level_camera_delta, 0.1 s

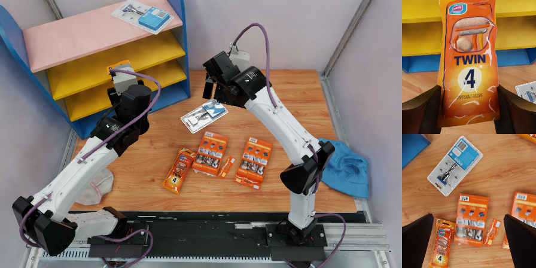R 65 668 538, 4 70 71, 97 14 -19, 89. L -234 640 509, -36 28 89, 93 1 37, 50. Camera 965, -2 86 51, 100 2 0

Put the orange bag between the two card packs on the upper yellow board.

R500500500500500500501 L484502538501500500458
